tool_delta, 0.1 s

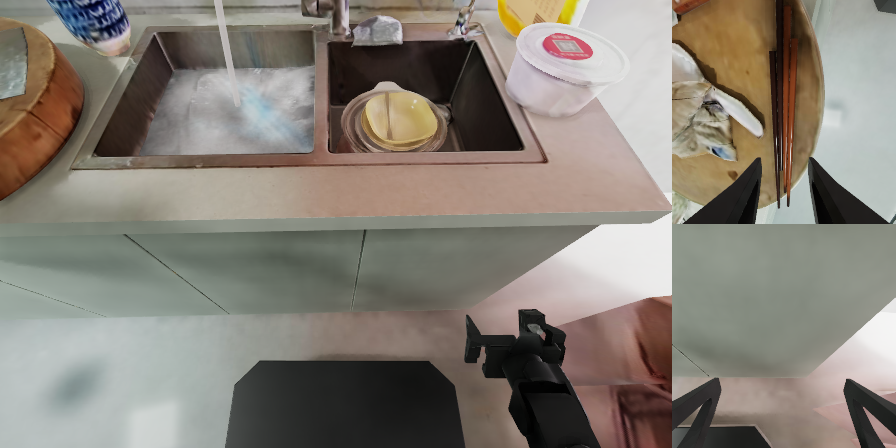R 293 555 115, 9 54 83, 99 -14 -1, 99. L -661 218 175, 2 95 32, 23 30 -92, 36. Base. Camera 377, 0 87 50, 100 0 0

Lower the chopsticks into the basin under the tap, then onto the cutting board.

L504499487506503501501 B500500501
